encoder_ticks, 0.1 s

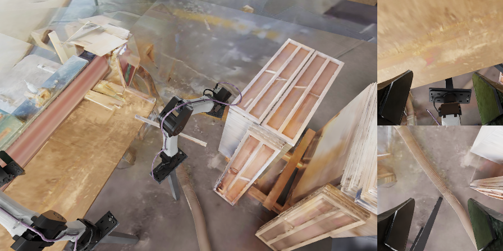R joints -93 97 62 -27 -24 -23, 39 -602 67, 38 -45 -81, -87 -48 -15, 78. L joints 11 85 110 -86 5 9, 278 272 309, 50 0 -87, 1 -100 0, 87. Camera -335 -32 1060, 35 -36 -86, -72 -69 0
994,3149,2756,1739,1776,1791,78,2168,3013,3303,1069,2106,2148,87

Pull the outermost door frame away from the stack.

942,3172,2745,1803,1731,1768,78,2168,3013,3303,1069,2106,2148,87
